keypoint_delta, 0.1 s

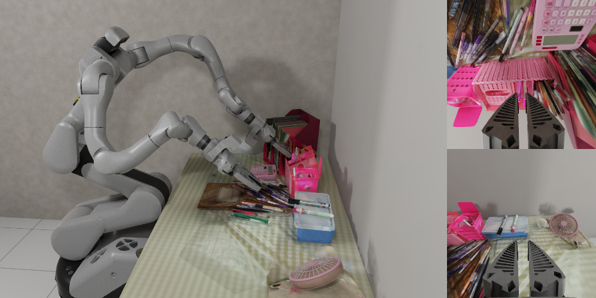R 124 681 1476, 77 62 -15, -20 0 -98, 28. L 307 730 1936, 75 66 -8, 11 0 99, 20. Camera 880, 0 34 94, 100 0 0

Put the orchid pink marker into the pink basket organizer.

R500500500501500504499500495 L498496500500500505499499496
